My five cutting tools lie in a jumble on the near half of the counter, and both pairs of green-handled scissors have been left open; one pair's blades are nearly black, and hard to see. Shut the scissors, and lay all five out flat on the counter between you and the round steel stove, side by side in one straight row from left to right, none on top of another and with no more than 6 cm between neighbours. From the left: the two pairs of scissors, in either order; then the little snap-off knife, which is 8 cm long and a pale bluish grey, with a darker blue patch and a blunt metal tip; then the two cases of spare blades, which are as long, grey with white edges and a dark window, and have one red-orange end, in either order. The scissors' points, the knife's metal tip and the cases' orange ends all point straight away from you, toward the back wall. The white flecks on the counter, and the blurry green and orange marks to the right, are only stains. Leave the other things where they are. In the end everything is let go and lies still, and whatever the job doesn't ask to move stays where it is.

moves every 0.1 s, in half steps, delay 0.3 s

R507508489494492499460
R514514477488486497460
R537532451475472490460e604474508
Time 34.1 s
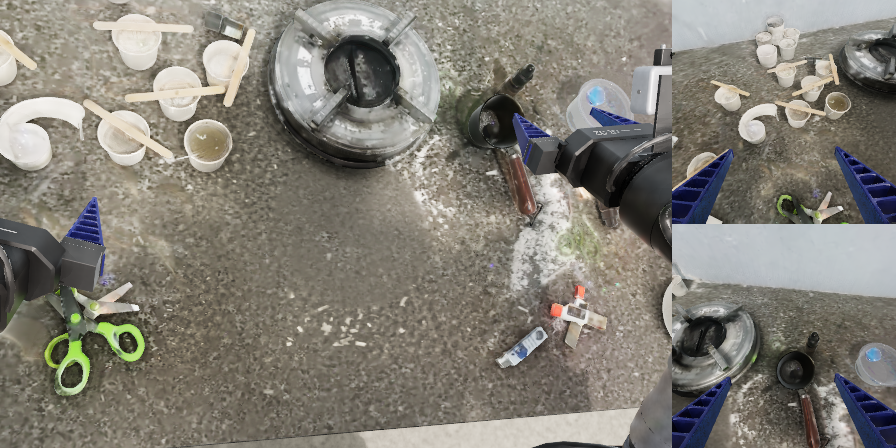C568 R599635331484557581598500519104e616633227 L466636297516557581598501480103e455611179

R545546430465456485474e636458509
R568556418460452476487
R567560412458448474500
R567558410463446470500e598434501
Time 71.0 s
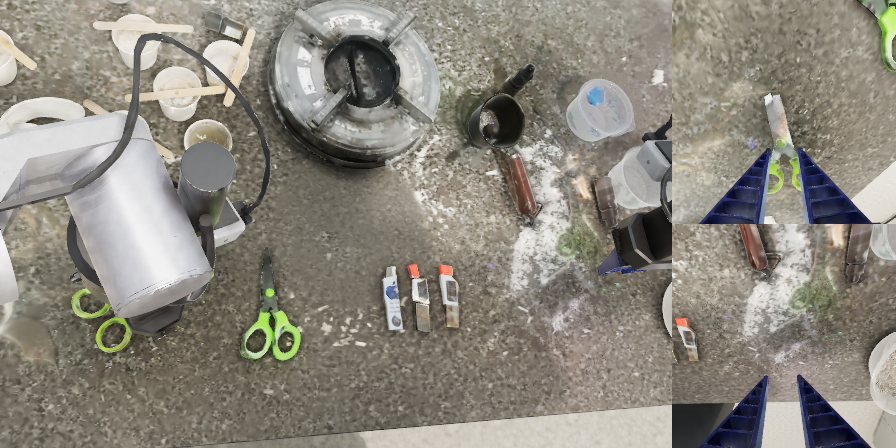C568 R623652290501600500600499509030e668565251 L491671279500600500559500419028e441582248

L628514506500444498490
L626512508500444500490
L620512505500446500490
L614514507500448500490
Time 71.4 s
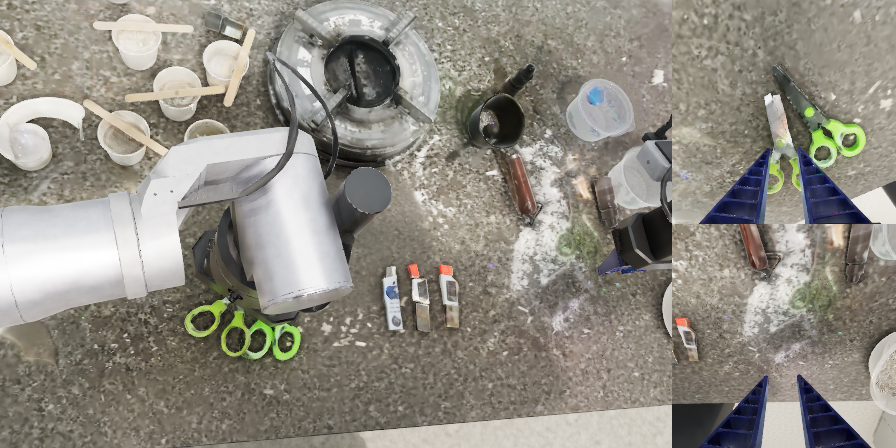C568 R623652290501600500600499509030e668565251 L518674280500600500587500451028e460597260

L580514506500462502490e576504521
L550512505500476502490e548492519
L520512504500488502490
L506514501
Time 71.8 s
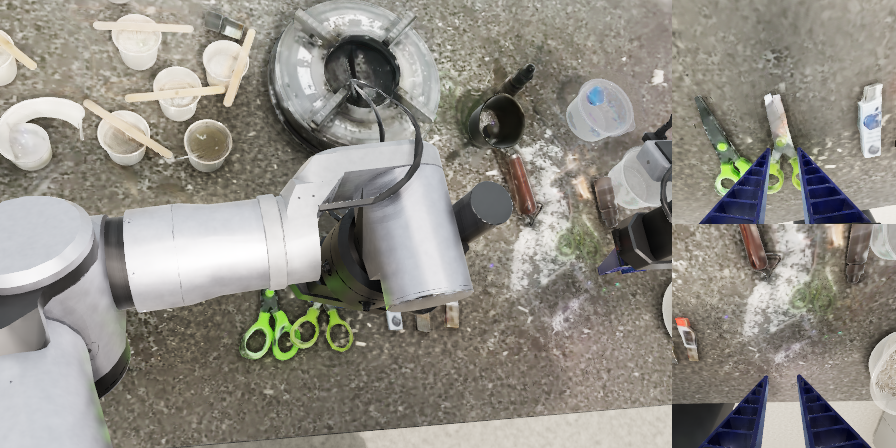C568 R623652290501600500600499509030e668565251 L542676281500600500599500488028e480604266

L500512502
L500508498e497488508
L500504498e497486508
L496502504
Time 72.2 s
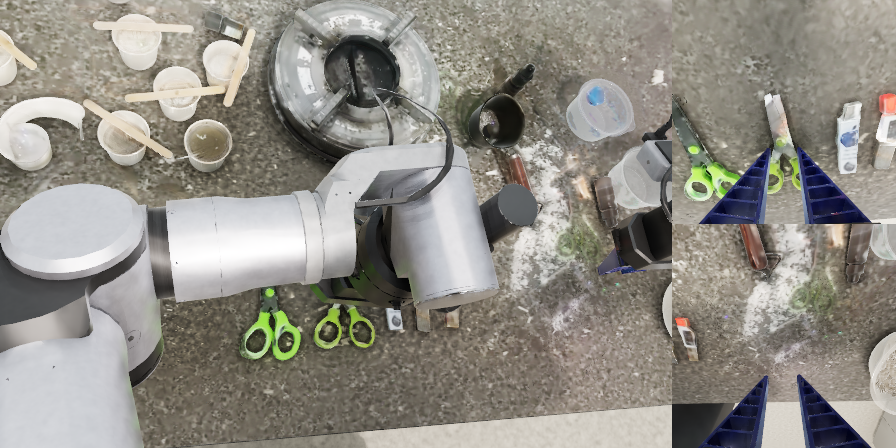C568 R623652290501600500600499509030e668565251 L547678282500600500600500496028e486603268

hold
hold
hold
hold
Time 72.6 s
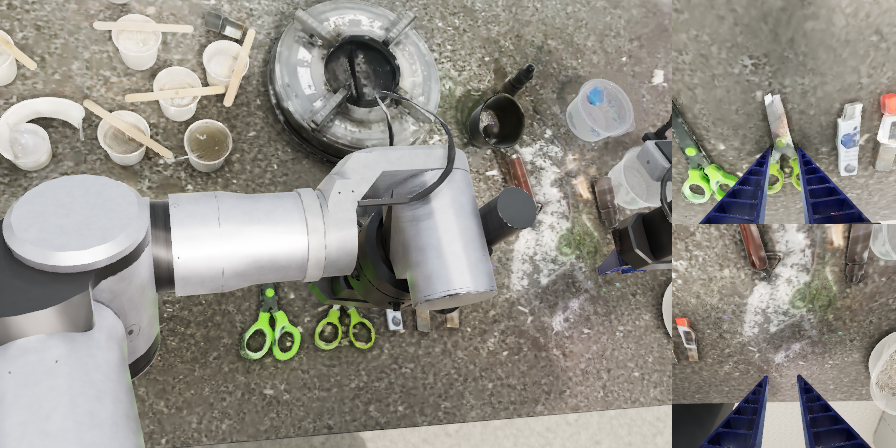C568 R623652290501600500600499509030e668565251 L547678281500600500600500495028e486602269

L500500500500500500534
L500500500500500500534
L500480500500500500524
L500460500500500500506
L490430503e480454522
L474412502e465438525
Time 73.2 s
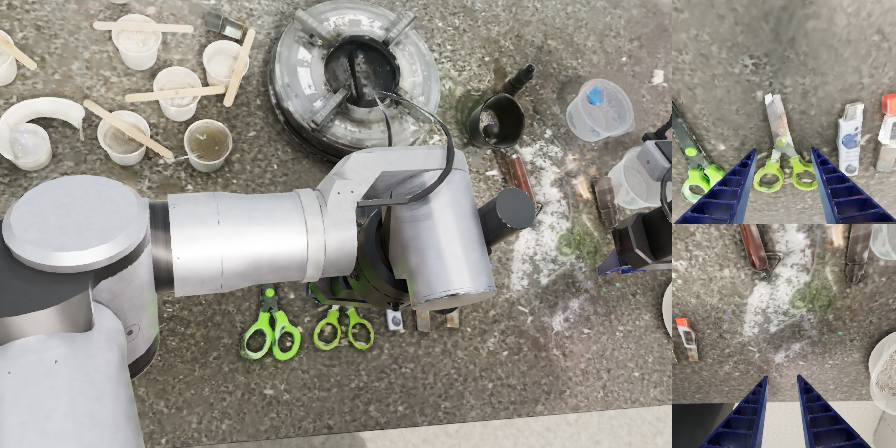C568 R623652290501600500600499509030e668565251 L547678281499600500600501496058e485601269

L433406504
L402410499
L380434499
L376456496e382436453
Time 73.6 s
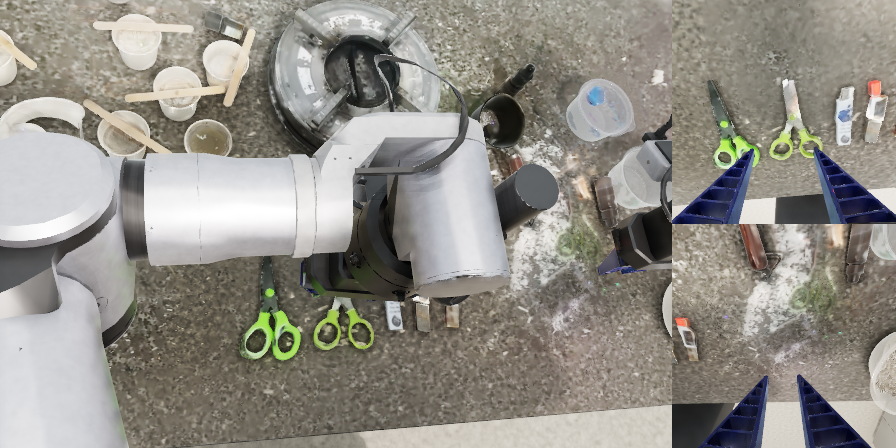C568 R623652290501600500600499509030e668565251 L541664281499600499600501496061e479593272

L370480494e385438437
L368494497
L376500492
L382500493
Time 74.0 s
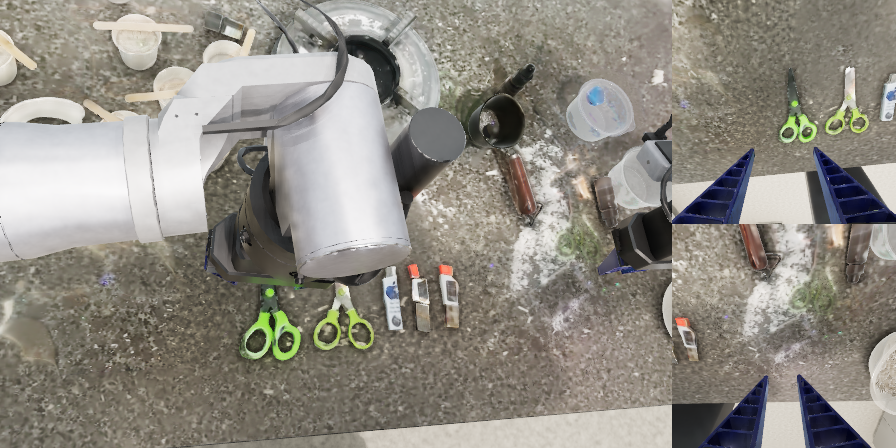C568 R623652290501600500600499509030e668565251 L516652281499600500600501496061e456581264

L416500496
L446500495
L478500498
L494500499
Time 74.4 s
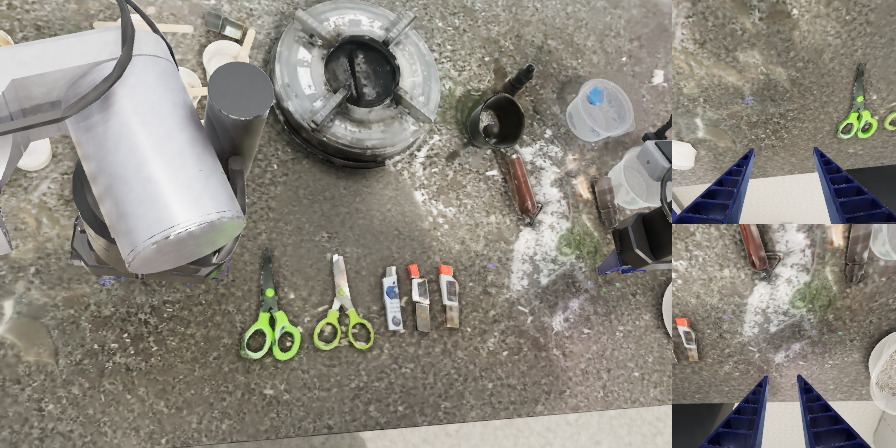C568 R623652290501600500600499509030e668565251 L491651281499600500600501495061e439572249

hold
hold
hold
hold
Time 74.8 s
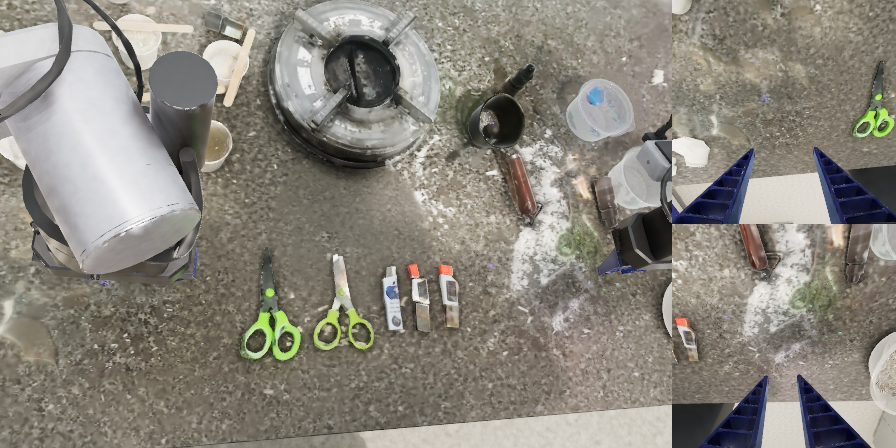C568 R623652290501600500600499509030e668565251 L486652280499600500600501496061e436569245

hold
hold
hold
hold
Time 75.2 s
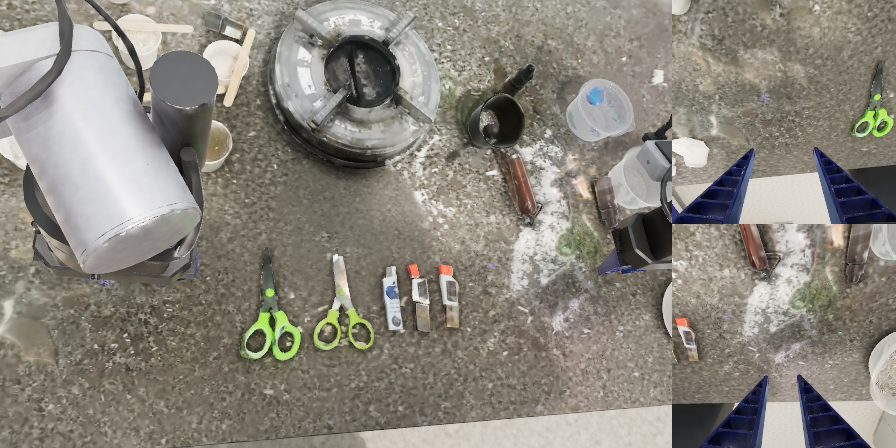C568 R623652290501600500600499509030e668565251 L486652280499600500600501496061e436569245

hold
hold
hold
hold
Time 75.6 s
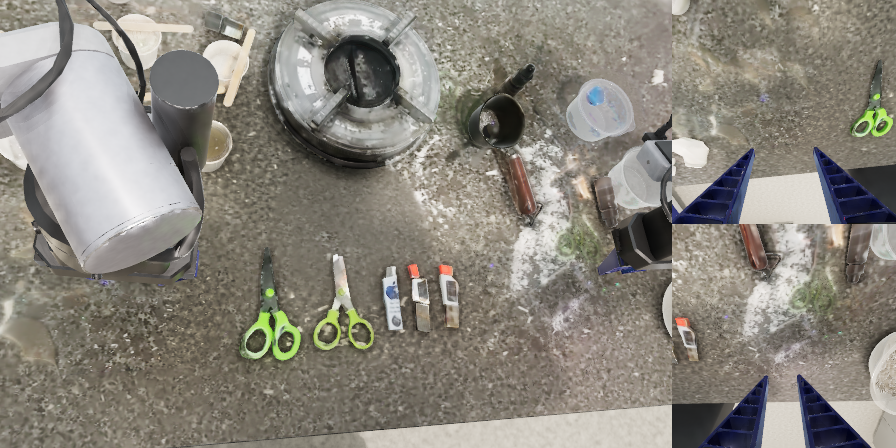C568 R623652290501600500600499509030e668565251 L486651280499600500600501496061e436569245

done
